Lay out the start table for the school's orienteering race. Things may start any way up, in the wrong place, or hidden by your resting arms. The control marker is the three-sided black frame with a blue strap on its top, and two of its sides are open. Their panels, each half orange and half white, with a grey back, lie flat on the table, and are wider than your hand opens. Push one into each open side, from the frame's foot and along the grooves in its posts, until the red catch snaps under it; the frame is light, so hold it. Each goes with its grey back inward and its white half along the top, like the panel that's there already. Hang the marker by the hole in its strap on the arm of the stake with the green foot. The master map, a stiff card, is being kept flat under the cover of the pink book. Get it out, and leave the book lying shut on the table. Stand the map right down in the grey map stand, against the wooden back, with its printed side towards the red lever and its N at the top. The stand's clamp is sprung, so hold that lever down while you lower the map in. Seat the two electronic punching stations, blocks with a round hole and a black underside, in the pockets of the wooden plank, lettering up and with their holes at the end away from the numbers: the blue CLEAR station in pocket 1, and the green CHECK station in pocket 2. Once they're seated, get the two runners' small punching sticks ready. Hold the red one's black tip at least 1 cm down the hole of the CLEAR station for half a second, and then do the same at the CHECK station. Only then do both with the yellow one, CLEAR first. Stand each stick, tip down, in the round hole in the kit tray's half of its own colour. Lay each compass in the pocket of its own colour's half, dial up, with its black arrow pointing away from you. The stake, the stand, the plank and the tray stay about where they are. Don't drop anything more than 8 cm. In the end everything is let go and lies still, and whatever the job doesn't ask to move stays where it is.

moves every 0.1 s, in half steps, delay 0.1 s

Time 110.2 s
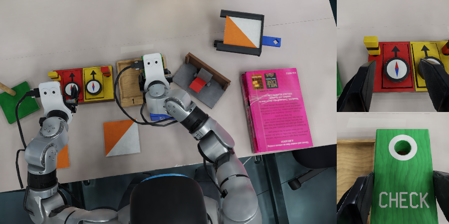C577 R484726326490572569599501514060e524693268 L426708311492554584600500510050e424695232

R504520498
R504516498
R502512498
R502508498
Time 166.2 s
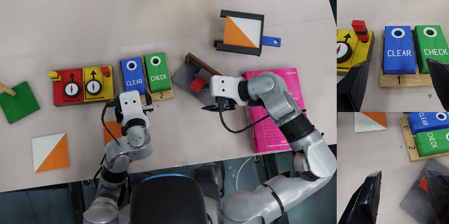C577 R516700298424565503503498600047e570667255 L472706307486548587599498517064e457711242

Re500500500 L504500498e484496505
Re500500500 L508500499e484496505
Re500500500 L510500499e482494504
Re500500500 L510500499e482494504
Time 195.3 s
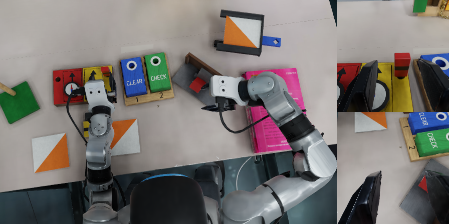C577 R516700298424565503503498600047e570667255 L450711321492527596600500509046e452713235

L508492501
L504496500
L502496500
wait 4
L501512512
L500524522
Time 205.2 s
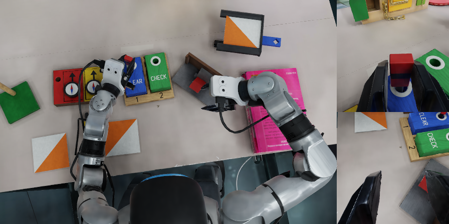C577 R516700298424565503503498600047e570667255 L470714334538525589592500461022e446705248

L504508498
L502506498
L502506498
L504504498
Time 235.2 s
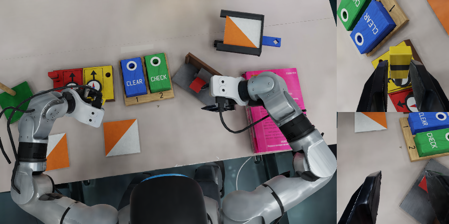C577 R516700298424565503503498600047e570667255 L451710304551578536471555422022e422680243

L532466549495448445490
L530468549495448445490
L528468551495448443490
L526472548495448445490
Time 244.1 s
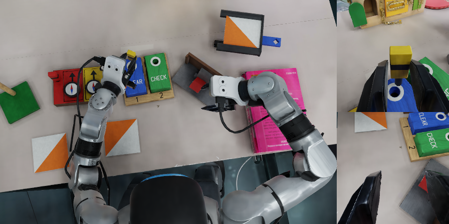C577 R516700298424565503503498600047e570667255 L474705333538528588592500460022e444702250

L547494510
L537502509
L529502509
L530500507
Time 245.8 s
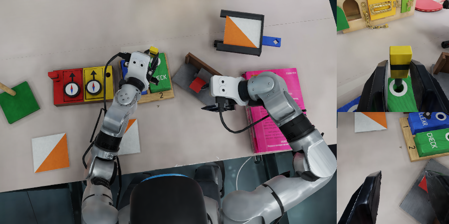C577 R516700298424565503503498600047e570667255 L487707335538528588592499461022e452703254

L500506498
L500510498
L500514498
L500514500
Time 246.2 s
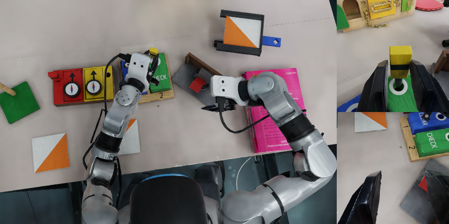C577 R516700298424565503503498600047e570667255 L486709335538528588592500461022e452703253

L502516500
L502514500
L502516500
L502516498
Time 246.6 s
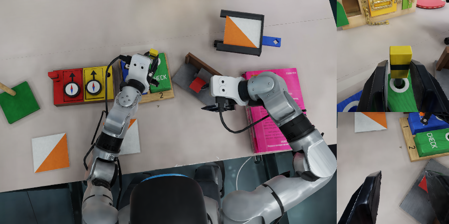C577 R516700298424565503503498600047e570667255 L486711335537528588592500461022e453704252

L502516498
L502514500
L502514500
L502514500
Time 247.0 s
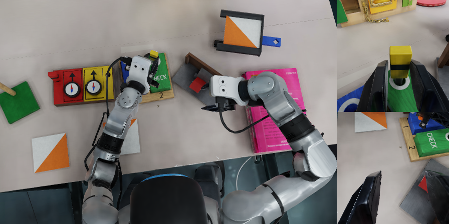C577 R516700298424565503503498600047e570667255 L486714335537528588592500461022e453704252

L502512498
L502508498
L502504500
hold
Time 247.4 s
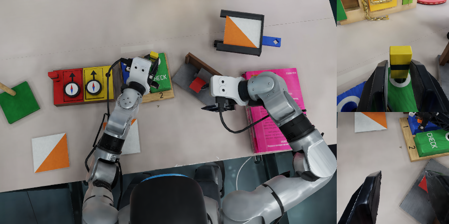C577 R516700298424565503503498600047e570667255 L486715335537528589592500461022e453705252

hold
hold
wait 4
L500470500
L498444502
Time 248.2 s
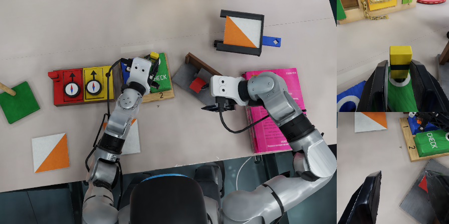C577 R516700298424565503503498600047e570667255 L487715335538528588592500460022e453704252

L470438497500494498490
L438450493498486496490
L447470491498488496490
L443490489496488496490
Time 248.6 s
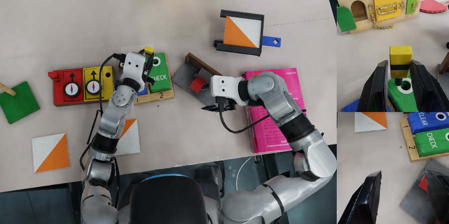C577 R516700298424565503503498600047e570667255 L481705335534527590594499465022e450703252

L429506486496484498490
L413508482498482498490
L413504480500482498490
L418504479500482498490
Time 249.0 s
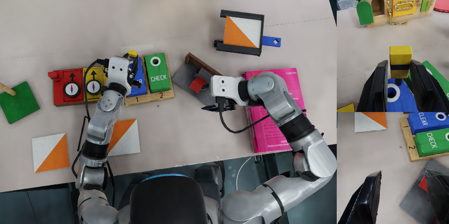C577 R516700298424565503503498600047e570667255 L469707332526528592596498473022e445704248

L429500482502484498490
L439500483500488500490
L447498483502490500490
L453498484502492500490
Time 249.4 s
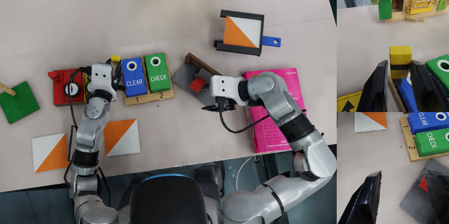C577 R516700298424565503503498600047e570667255 L458707329519527594598499481022e442705243

L463500487500492500490
L469498491500494502490
L477504492
L479512492498496502490
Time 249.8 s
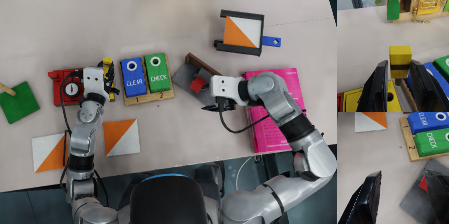C577 R516700298424565503503498600047e570667255 L454707327517527595599499483022e440706241

L479514492
L478514494500494500490
L476516494500494500490
L480512496
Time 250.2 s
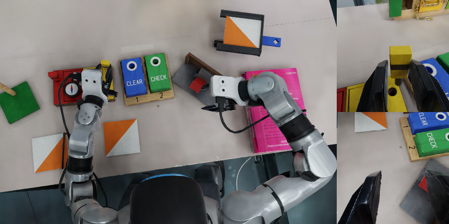C577 R516700298424565503503498600047e570667255 L453709327516527595599499484022e439706240

L484508497
L488504497
L488506497
L488506497
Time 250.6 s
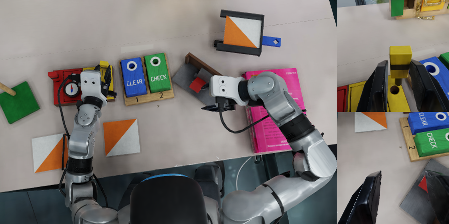C577 R516700298424565503503498600047e570667255 L452709326516527595599499484022e439706239

L488506497
L488506497
L488506497
L488506497
L490504497
L494502499
L496500500
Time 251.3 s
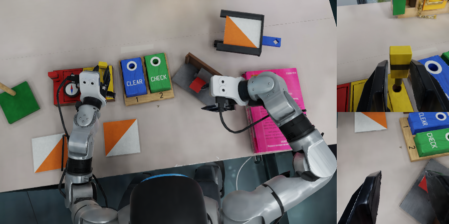C577 R516700298424565503503498600047e570667255 L451710326515527595599498485022e439707239

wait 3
L498504500
L498508498
L498512498
L500516498
L502516498
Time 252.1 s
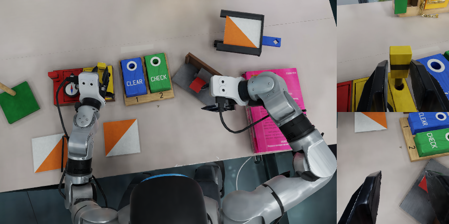C577 R516700298424565503503498600047e570667255 L450711326514527595599499486022e439707238

L504518498
L506518501
L506518501
L506518501
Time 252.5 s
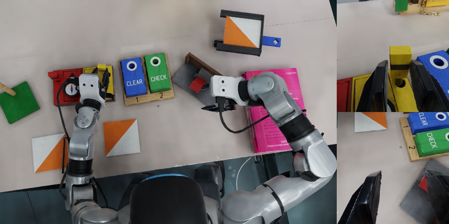C577 R516700298424565503503498600047e570667255 L450713326514527595599499486022e440707237

L504520498
L504522498
L502520498
L502520498
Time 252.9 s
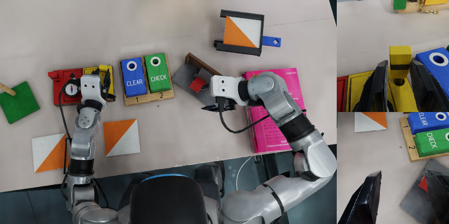C577 R516700298424565503503498600047e570667255 L451716326515527595599499485022e440708237

L502520498
L502520498
L502518498
L502512498
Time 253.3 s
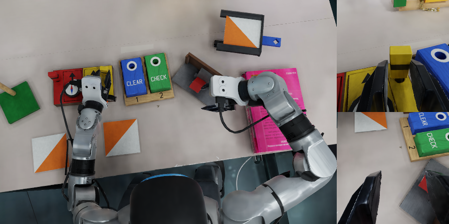C577 R516700298424565503503498600047e570667255 L451718326515527595599499485022e441708237

L502510498
L502508498
L502508498
L502506498
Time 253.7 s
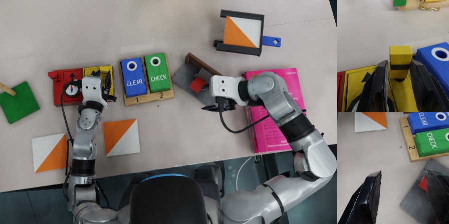C577 R516700298424565503503498600047e570667255 L451718326515527595599499485022e441708236

L502508498
L502508498
L502506498
L502506498
L502506498
L502506498
L502506498
L502506498
L502504498
L502504500
L502504500
hold
L502504500
hold
L502504498
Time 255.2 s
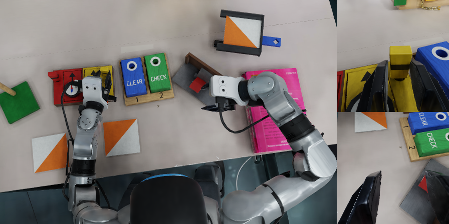C577 R516700298424565503503498600047e570667255 L451719326515527595599499485022e441709236

hold
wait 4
L502502498500500502540
L502502500500500502540
L500494502502500500540
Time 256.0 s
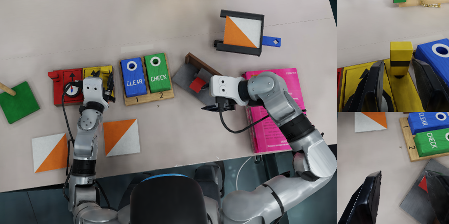C577 R516700298424565503503498600047e570667255 L451720325514529595599499485052e441709236

L500488504504500500523
L500488504504500500509
L500488504
L500488504
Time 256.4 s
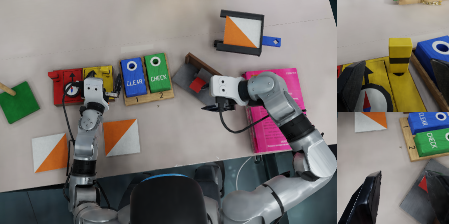C577 R516700298424565503503498600047e570667255 L451721325514529595599499485074e441709236

L500488504
L500486504
L500486504
L500488504
L495466488
L490444471506500499500
L474442454494496497500
L460452446484494499500
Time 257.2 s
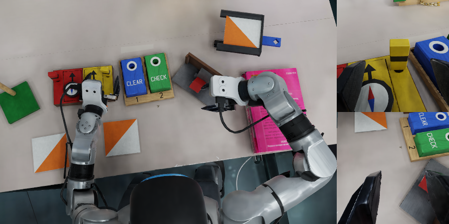C577 R516700298424565503503498600047e570667255 L449716321513531594599499486074e438708233

L449476443472492498500
L443494445466490497500
L438504447462488497500
L434506446460486499500
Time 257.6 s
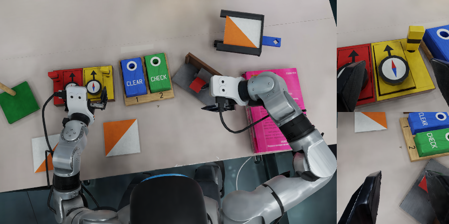C577 R516700298424565503503498600047e570667255 L440716311508550586600497492074e433705231

L434504448460486499500
L434504448460486499500
L430510446460486499500
L433512444460486499500e458448498
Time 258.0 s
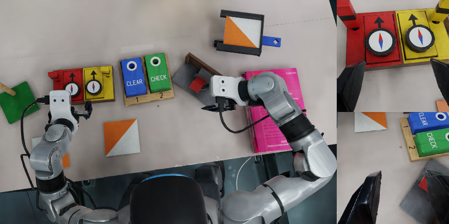C577 R516700298424565503503498600047e570667255 L429717301502570571600496501074e428699233

L433510444460486499500e451434488
L440508449460488495500
L448514449460488493500
L450510456464488493500
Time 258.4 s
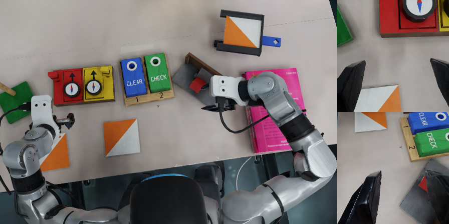C577 R516700298424565503503498600047e570667255 L417720291496586550600499509074e421689232

L466506471476490494500
L472506477482492494500
L473502482486492497500
L466498481486492501500e488454497
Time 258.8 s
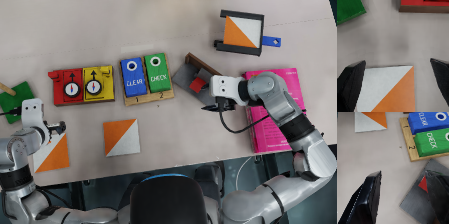C577 R516700298424565503503498600047e570667255 L412722285496593536599499513074e418682232

L475496490492492499500e490460495
L484502499498494498500
L495508506
L489506507504496500500
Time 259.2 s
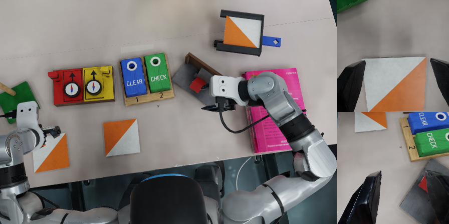C577 R516700298424565503503498600047e570667255 L410724282497595530599499514074e417678232

L486504505504496502500
L487506507504496502500e496480496
L490506505504494500500e496480496
L494504505502494498500
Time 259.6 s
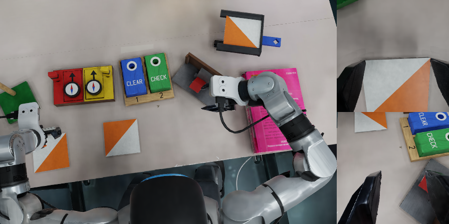C577 R516700298424565503503498600047e570667255 L409727281495596528599501515074e417677231

L493496511506496499500
L489490509506496501500
L491488509506496501500
L489488509506496501500
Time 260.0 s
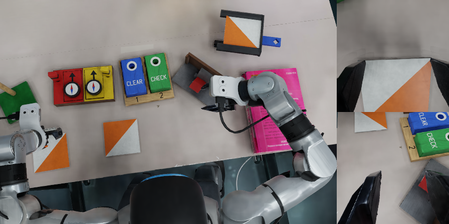C577 R516700298424565503503498600047e570667255 L409728282496596528599500515074e417676231

L489488509506496501500
L489486509506496501500
L489486509508496503500
L489486509508496503500
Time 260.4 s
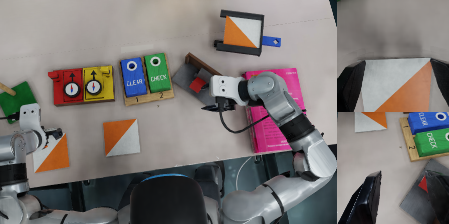C577 R516700298424565503503498600047e570667255 L409729281496596527599500515074e417676231

L491484511508496501500
L491480515508496501500
L489482513508496501500
L489486509506496501500
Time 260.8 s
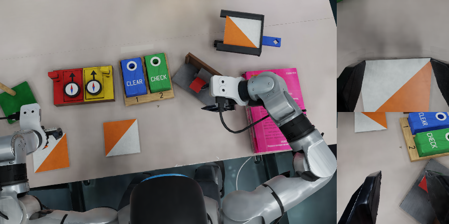C577 R516700298424565503503498600047e570667255 L409728282496596528599500515074e417676231

L489488507506496501500
L487486507506494503500
L487486509506494503500
L489484511506496501500
